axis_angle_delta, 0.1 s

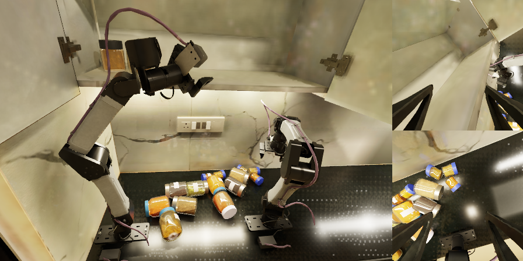R 225 -391 229, 25 -9 -96, -33 -94 0, 89. L 111 21 676, 54 -83 14, -56 -49 -67, 89. Camera -455 107 758, 87 -13 -47, -11 -99 6

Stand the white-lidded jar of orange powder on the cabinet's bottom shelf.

right position: -0.4 0.3 -0.4; rotation: 0.57 0.82 0.04 1.6; gripper: 9.0
left position: -4.6 -4.8 -5.8; rotation: 0.79 -0.07 -0.61 18.0; gripper: 9.0
